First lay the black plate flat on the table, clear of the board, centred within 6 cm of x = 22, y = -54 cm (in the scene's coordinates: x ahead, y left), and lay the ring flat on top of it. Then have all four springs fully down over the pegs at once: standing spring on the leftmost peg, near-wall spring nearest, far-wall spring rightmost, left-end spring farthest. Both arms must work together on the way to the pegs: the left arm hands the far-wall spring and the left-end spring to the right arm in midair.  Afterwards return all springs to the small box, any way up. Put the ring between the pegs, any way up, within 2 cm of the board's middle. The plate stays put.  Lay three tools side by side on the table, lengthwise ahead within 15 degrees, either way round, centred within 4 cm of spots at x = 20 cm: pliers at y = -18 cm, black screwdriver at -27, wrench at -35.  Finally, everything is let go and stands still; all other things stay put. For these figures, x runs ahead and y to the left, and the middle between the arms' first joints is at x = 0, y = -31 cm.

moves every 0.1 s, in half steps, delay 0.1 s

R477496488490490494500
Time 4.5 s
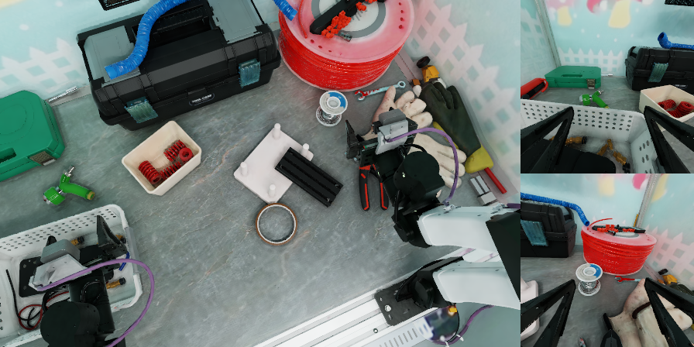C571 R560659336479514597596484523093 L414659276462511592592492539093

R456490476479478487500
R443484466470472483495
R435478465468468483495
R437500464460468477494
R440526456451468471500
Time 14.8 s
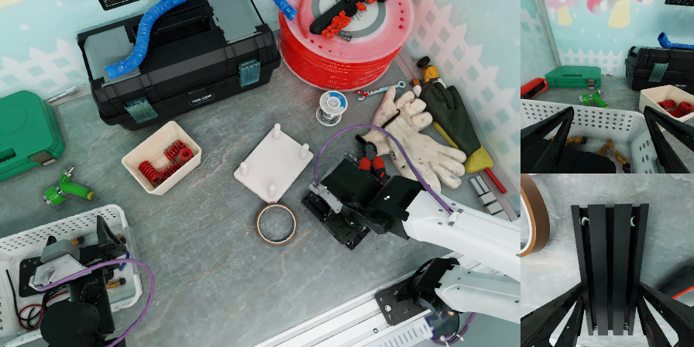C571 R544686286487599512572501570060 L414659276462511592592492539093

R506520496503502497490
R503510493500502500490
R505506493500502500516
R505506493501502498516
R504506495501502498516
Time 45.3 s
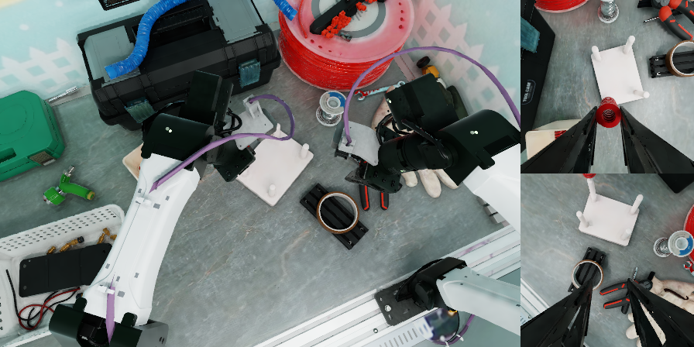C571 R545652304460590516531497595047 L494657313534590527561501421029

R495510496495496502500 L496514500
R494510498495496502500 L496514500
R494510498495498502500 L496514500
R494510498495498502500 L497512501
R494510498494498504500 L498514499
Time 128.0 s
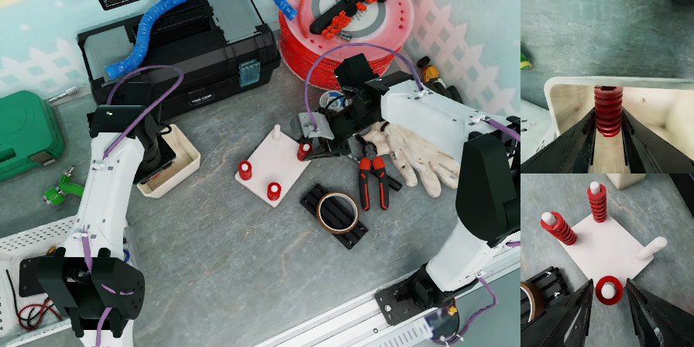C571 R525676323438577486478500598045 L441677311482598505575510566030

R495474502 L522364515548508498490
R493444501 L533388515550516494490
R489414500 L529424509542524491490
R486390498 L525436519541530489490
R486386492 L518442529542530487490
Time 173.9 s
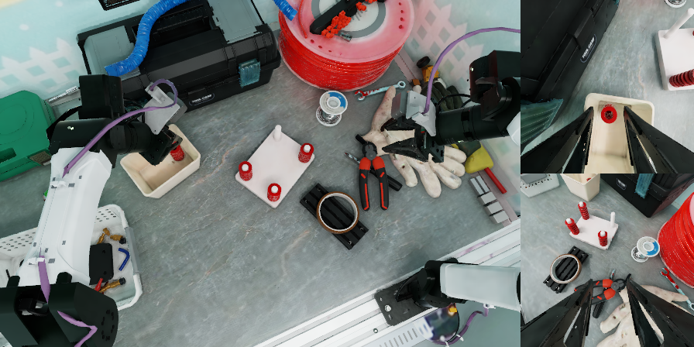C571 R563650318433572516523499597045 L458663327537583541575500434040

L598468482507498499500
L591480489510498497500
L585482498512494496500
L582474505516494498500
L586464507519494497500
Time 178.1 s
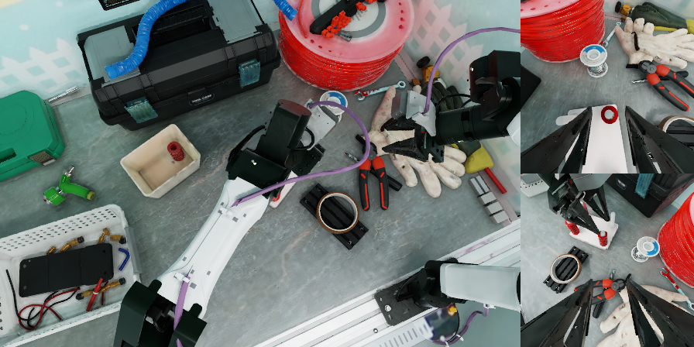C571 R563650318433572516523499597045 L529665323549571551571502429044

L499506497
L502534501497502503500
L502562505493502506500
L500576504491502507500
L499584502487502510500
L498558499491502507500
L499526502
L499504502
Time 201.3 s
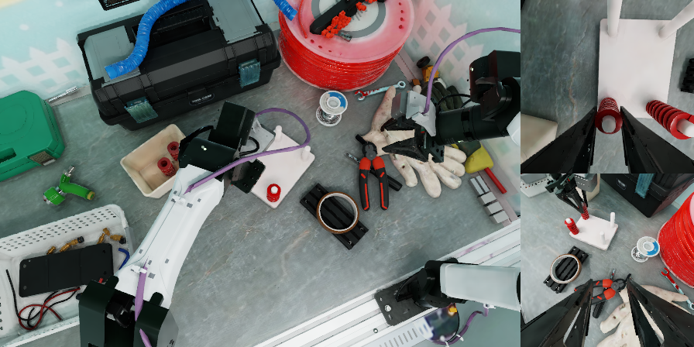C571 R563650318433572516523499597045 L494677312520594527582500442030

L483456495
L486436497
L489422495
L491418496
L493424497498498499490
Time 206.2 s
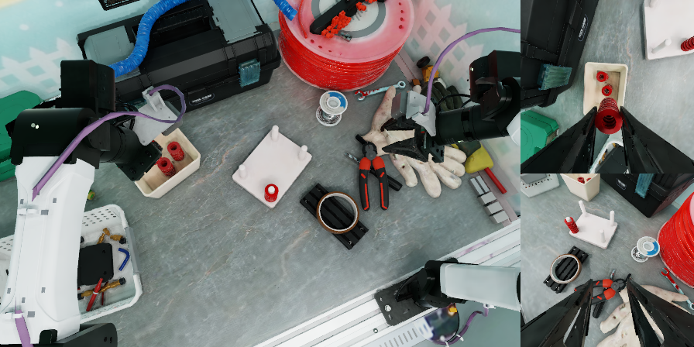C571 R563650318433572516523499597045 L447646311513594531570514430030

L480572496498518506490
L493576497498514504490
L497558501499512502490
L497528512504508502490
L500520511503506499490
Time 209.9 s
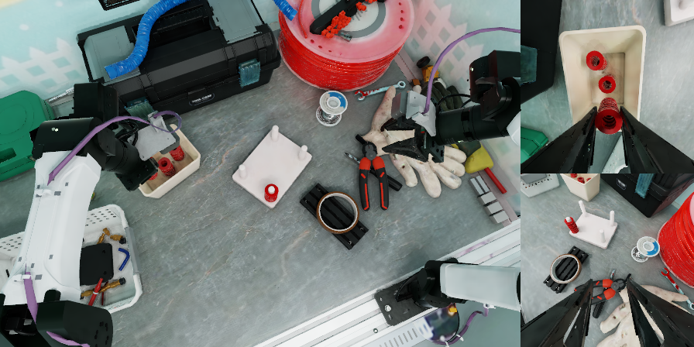C571 R563650318433572516523499597045 L444670309513598517563505423030

L500558496486500498490
L500556496486500498490
L500550496487500499490
L500540496490500498490
L499534497492500499490
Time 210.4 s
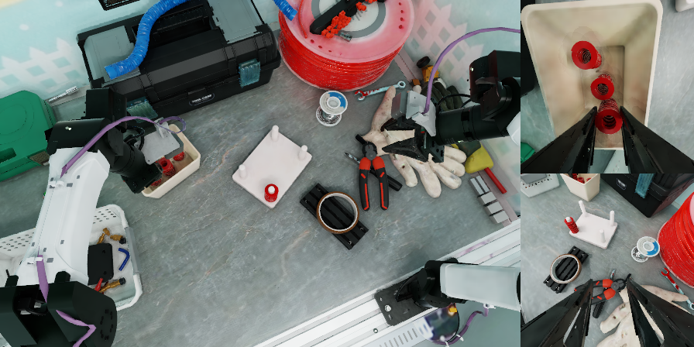C571 R563650318433572516523499597045 L444676309513598512563501422030

L500534496492500499490
L500528496492500499490
L502524494494498500490
L502520496494498500514
L502520496494498500510
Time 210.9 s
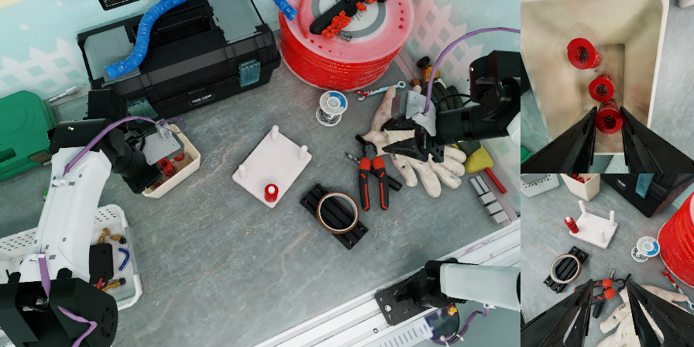C571 R563650318433572516523499597045 L444677308513599511563500422031

L500520496494498498508
L500520496
L502520496
L502520496
L502520496
L502520496
L502520496
L502518496
L502518496
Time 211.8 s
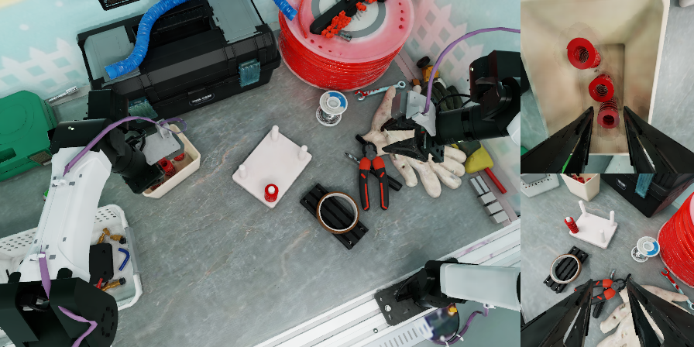C571 R563650318433572516523499597045 L444677308513599511563500422040

L502514496
L502508496
L501506498
L501506498
L502506496
L502506496
L501506498
L502506496
L501506498
L501506498
L501506498
L502486496
L502468494496498498500
L502428494501498498500
L503394497506498496500
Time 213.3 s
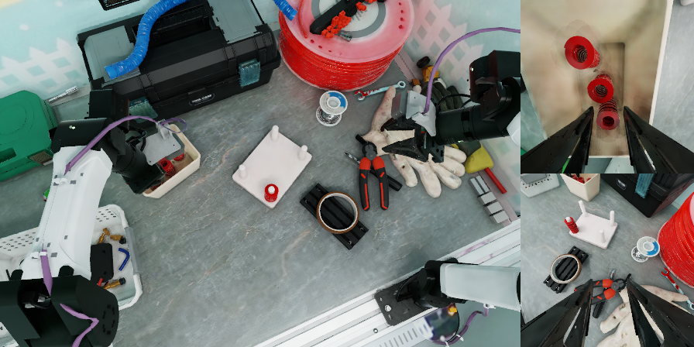C571 R563650318433572516523499597045 L444675309513599510563500422040

L540396492509492493500
L574406487513486490500
L600436476511476489500
L616446474513472490500
L604454482515468491500
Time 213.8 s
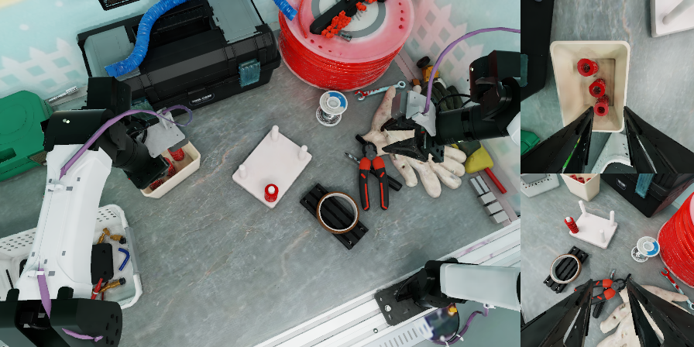C571 R563650318433572516523499597045 L454665306514598513567500426040

L590460496518464492500
L582466501518460492500
L580470500518460492500
L584466500519460490505
L591462500521462491505
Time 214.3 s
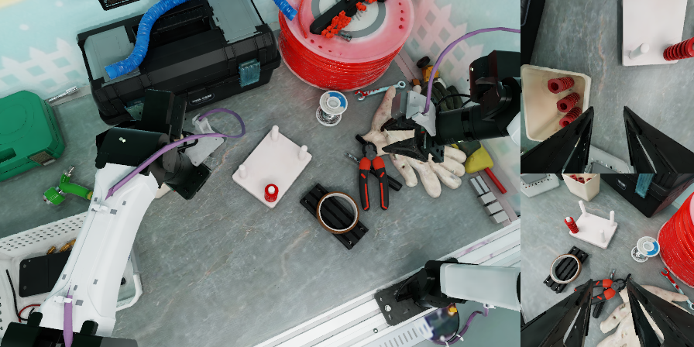C571 R563650318433572516523499597045 L473664303515597519579500438041

L586460501521462491500
L586460501521460491500
L584460500522458489500
L582462501522458489500
L583462504522460489500
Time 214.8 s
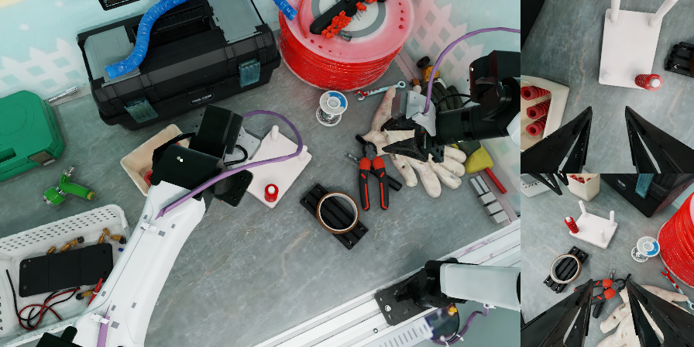C571 R563650318433572516523499597045 L491664300514595527588500452044

L586462507522460489500
L582464510522462489500
L563466515519468490500
L545484516520472489500
L530504517519474490500
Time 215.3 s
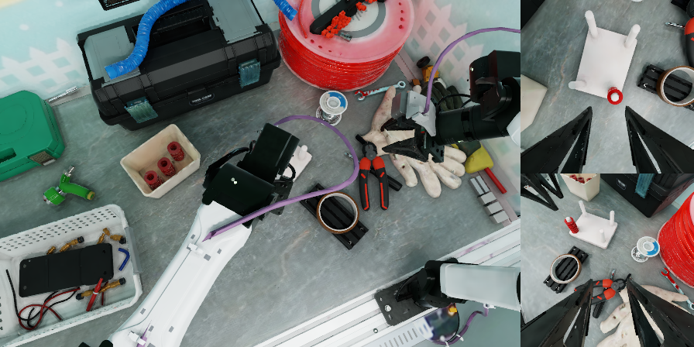C571 R563650318433572516523499597045 L506661297513593534594499466044

L516514513516478493500
L507518509510484497500
L510506513510490497500
L507506514507494499500
L504512510504494500500
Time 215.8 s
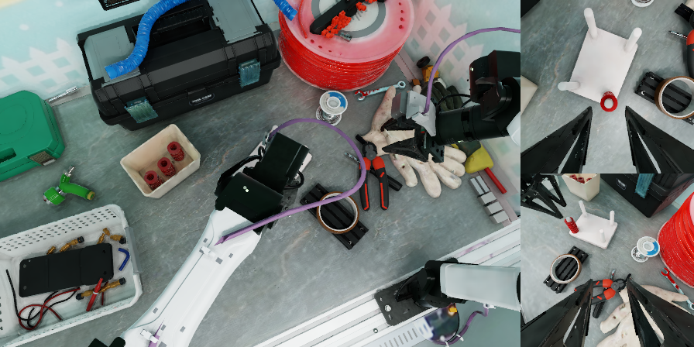C571 R563650318433572516523499597045 L508665298512592537596498473044

L503520508504494502500
L503520508
L505512504502498501500
L506498502501500498500
L506494502
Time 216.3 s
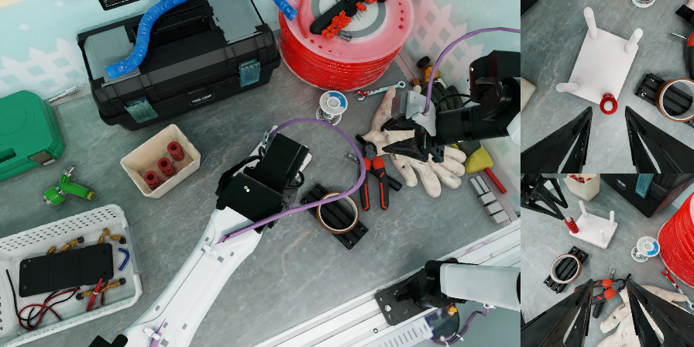C571 R563650318433572516523499597045 L508667299512592537596498473044

L506496502
L506494502
L506494502
L505494504
L505494504
L505494504
L506494502
L505494504
L505494504
L505494504
L505494504
L505494504
L504524506496498500500
L505554509490498504500
L504564506489498506500
L501562503489498506500
L498536499492498503500
L500514500
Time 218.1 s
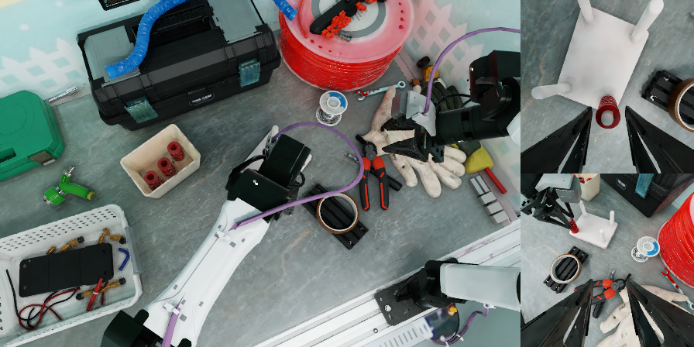C571 R563650318433572516523499597045 L508676299509595531596500473044

L499508502
L500508500
L500512500497498501500
L500514500
L500516500
L500514500
L498506499
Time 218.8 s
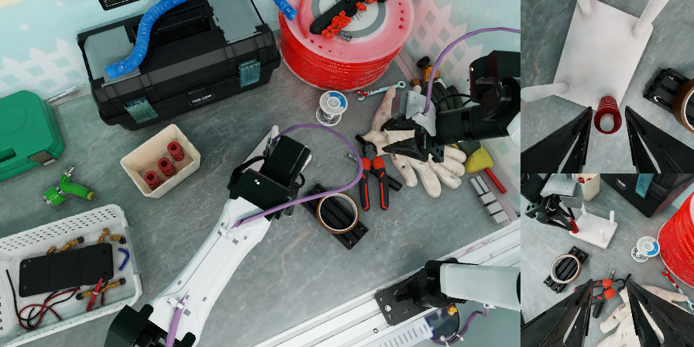C571 R563650318433572516523499597045 L508678299508595530596500473044

L498502499
L498500499500498500472
L498500499500498500472
L498502499500498500482
L498502499500498500487
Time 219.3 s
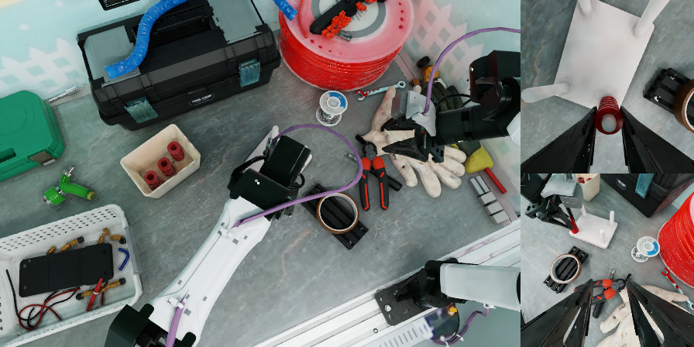C571 R563650318433572516523499597045 L508678299508595530596500473030

L498502499500498500487
L498502499500498500487
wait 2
L495490502
L491480505
L490472504500498500490
L492462503
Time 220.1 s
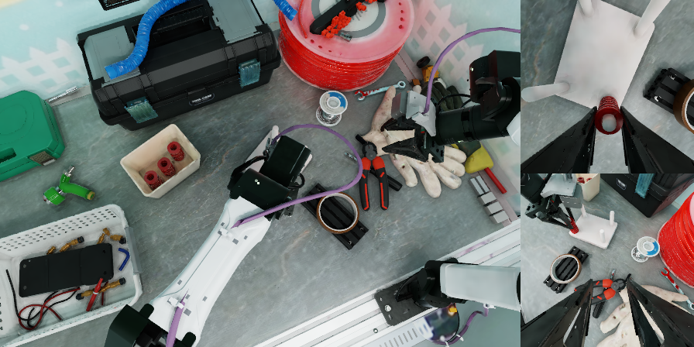C571 R563650318433572516523499597045 L508677298508595529596500474030

L494436504
L494414504
L494414504
L491428501497498501490
L489408495503498499490
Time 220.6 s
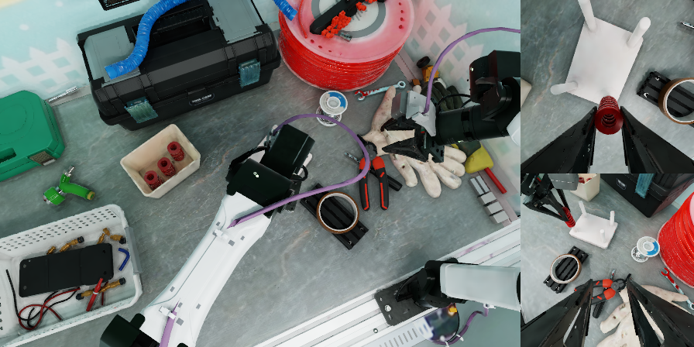C571 R563650318433572516523499597045 L508667299509595530596500474030

L489378495509498495490
L491406496509500495490
L491440496505500498490
L491472496
L493476497
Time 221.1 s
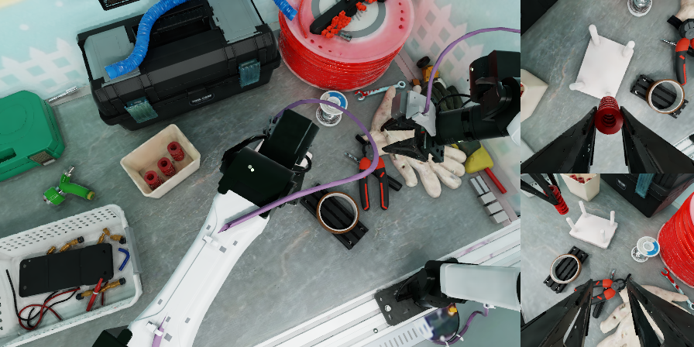C571 R563650318433572516523499597045 L508657299509595531597499474030

L495474502
L497474503505500498490
L497472503505500498490
L497474503506500496490
L497472503506500496490
L497472503506500496490
L497472503506500496490
L496472505506500496490
L496472505505500498490
L496472505505500498490
L496472505506500496490
L496472505508500497490
L498472506508500497490
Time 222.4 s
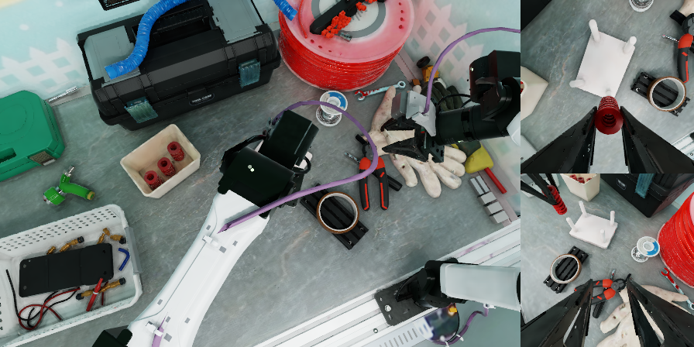C571 R563650318433572516523499597045 L508657299509595530597499474030

L469464511506498496490
L441456517507496494490
L415448524507494494490
L423448518506496496490
L422448518510486496490
L427454515512480496490
L432458513512476496490
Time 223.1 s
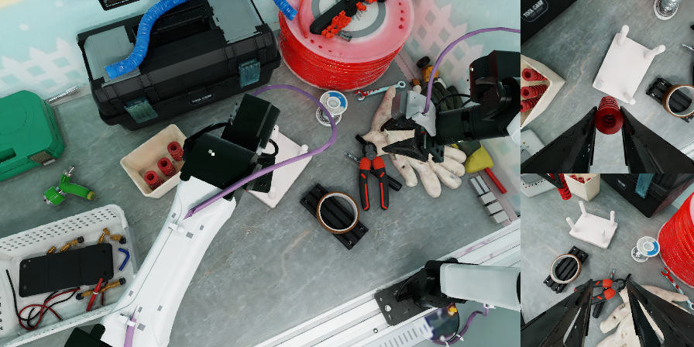C571 R563650318433572516523499597045 L494656303507595530598498483030

L421458524513466495490
L409458532516456492490
L420460528516460493490
L414458525516456493490
L413454527517454494490
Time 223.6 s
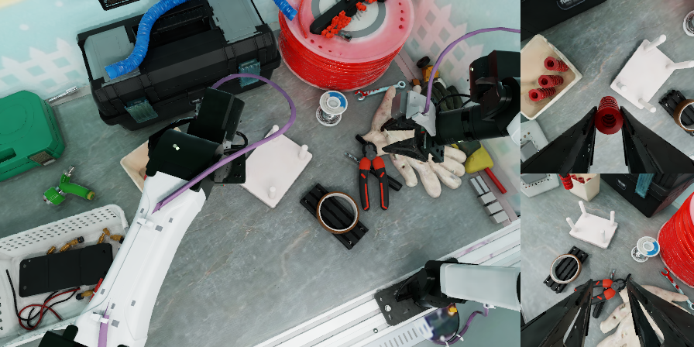C571 R563650318433572516523499597045 L481657307503595531600495504030

L426454524517462494490
L415460524514458497490
L410466524510456497490
L423468520510460497490
L415468524510458497490
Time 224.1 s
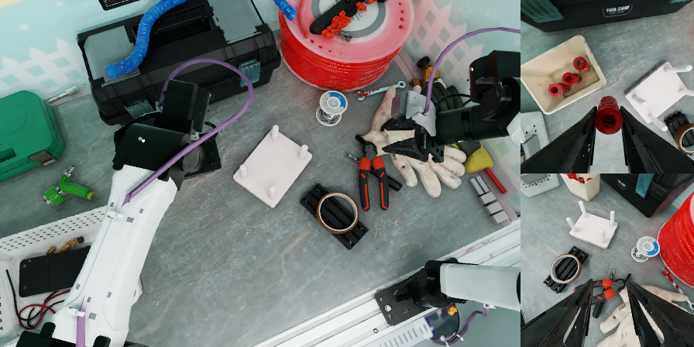C571 R563650318433572516523499597045 L468656310498594533596492528030

L409472528510456497490
L423476525507462499490
L413482527507458499490
L408492525504456500490
L423496518502462501490
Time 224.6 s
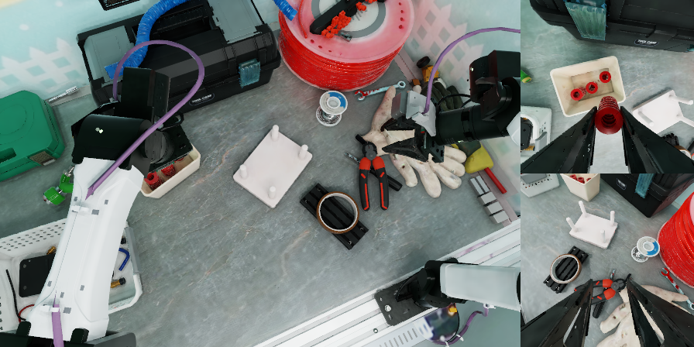C571 R563650318433572516523499597045 L455653314494593535586487549030

L414494521502458501490
L415492517502460501490
L422490516503462499490
L434508508497470501490
L452520500494478504490
